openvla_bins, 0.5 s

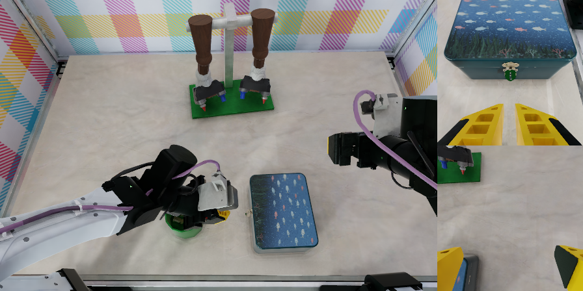R 290 -10 579, -5 -23 97, 100 -9 3, 93. L 13 142 629, 77 29 57, 4 86 -50, 11. Camera 701, -2 -49 -87

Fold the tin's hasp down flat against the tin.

128 128 128 128 128 127 255 128 128 128 128 128 128 26
